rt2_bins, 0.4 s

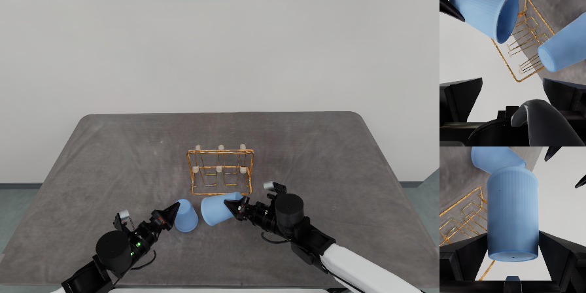R 258 -46 181, 55 77 -33, -24 52 82, 63. L 234 130 185, 83 -51 -22, 7 49 -87, 88. Camera -49 -24 788, 65 2 -76, 1 -100 -2

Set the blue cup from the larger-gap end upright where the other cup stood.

0 139 134 138 176 146 105 188 131 105 138 87 135 115 1
